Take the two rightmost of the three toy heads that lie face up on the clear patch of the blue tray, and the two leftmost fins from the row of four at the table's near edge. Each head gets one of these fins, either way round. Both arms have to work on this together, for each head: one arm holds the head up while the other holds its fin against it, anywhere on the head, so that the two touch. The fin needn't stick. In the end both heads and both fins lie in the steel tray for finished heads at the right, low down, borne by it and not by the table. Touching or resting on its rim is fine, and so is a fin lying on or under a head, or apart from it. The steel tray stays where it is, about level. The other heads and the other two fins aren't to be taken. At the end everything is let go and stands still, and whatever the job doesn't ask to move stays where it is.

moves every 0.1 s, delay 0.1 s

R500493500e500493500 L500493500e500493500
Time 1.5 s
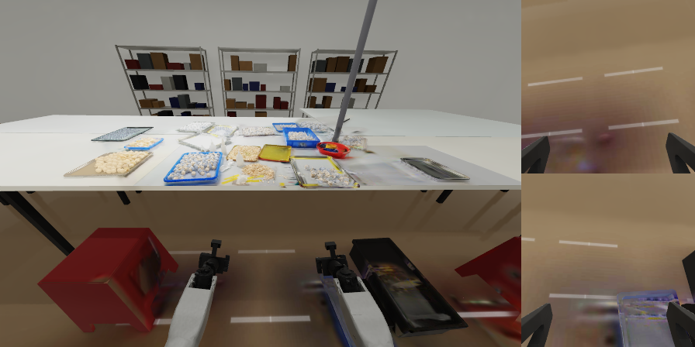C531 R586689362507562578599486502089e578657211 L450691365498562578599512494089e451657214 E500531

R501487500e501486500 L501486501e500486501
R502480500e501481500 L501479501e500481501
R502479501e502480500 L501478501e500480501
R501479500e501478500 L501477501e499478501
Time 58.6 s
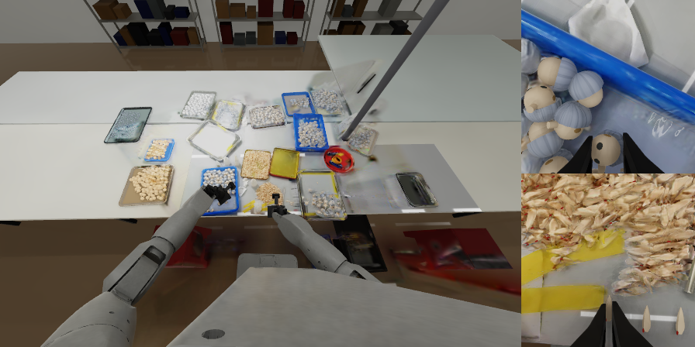C562 R520749318493593537600506504005e581654217 L448745338534592522555499417023e411641233 E500562

R500492500 L498489498
R500484500 L496480497
R503476500502497502500 L498463494
R509475500504495503500 L492453491500500499500
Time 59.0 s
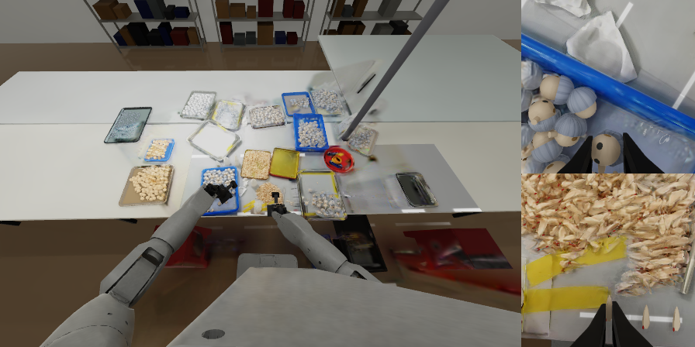C562 R519742319491592539600507506005e585653216 L451737338534591522555499417023e408640231 E500562

R518485498509488505500 L520464489504507489500
R519493498512484506500 L550480490508514480500
R519498498509487504500 L539495491504510486500
R524497503511487505500 L550501489503510486500
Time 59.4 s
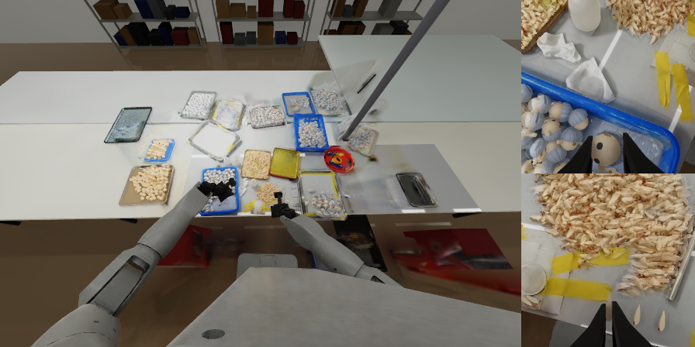C562 R524739317477586546596513524005e599650214 L462726335553582523544497410023e405639228 E500562

R521493509516483509500 L561499494506512481500
R524493507518479509500 L573500494506513479500
R534497507517480507500 L579500494506512481500
R534497507517480507500 L580501496506510484500
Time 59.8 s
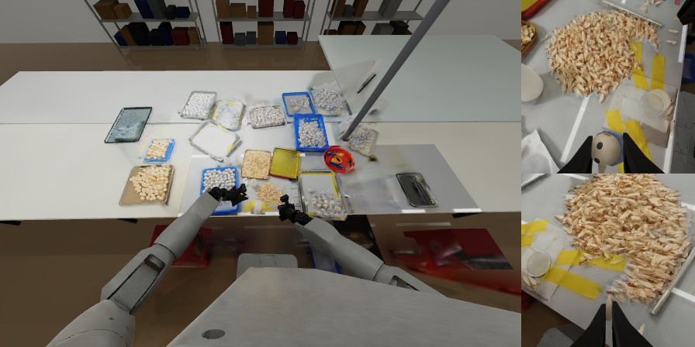C562 R529737319450567555583518554005e613644216 L487728330575564517526495404023e416644229 E500562

R530495508517480508500 L577502497505508486500
R527495508517480508500e511491510 L576504496504508487500
R525496507517481509500e503496512 L576506495504508488500
R521497505515483508500 L569505496503507489500
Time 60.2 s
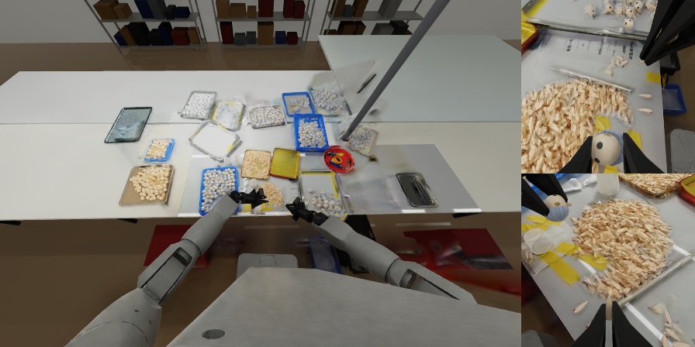C562 R540734320427545551561510579005e620640221 L517731326587548511514497401023e433649234 E500562

R519497506513484507500 L563503497503506490500
R512495507510488505500 L544501500503504493500
R506496507507493504500 L529500502502503496500
R500497502503496502500 L513499502
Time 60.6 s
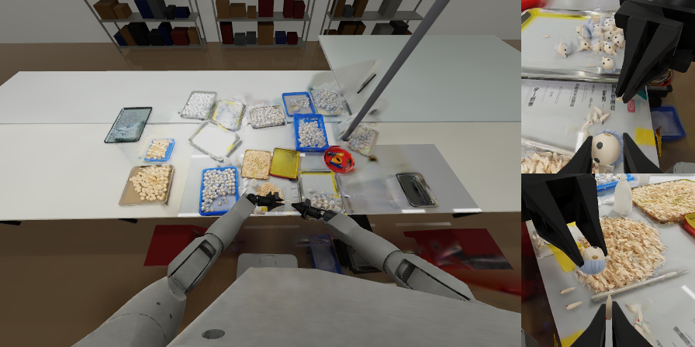C562 R547733322416532543546501589005e619640225 L539732323593537505506499400023e447650239 E500562

R497499499 L501500503
R498500499 L496499502
L496499502
L497499502
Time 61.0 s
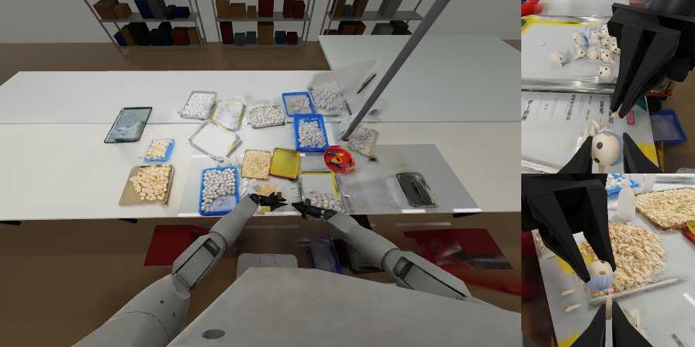C562 R546734322415531542544500590005e619640227 L539732324593537505506499400023e450650240 E500562

R498499500 L498499501
hold
hold
hold
